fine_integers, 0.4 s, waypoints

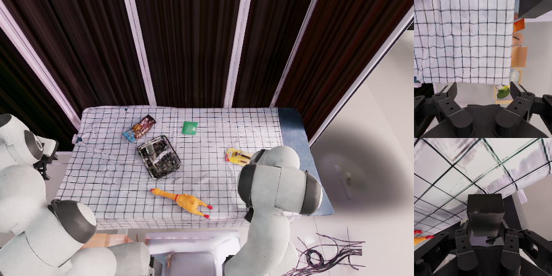R 265 -317 55, -52 39 -76, -62 -79 2, 45. L 367 587 294, -1 1 -100, -100 0 1, 85. Camera -90 -43 1237, 55 -3 -84, -1 -100 3
26543,-31709,5513,-26145,9135,9746,4509,36692,58699,29449,-22157,22237,220,8495

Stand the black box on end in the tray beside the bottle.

29701,-24574,13770,-28099,10334,5594,4478,36694,58691,29434,-22163,22230,234,8494
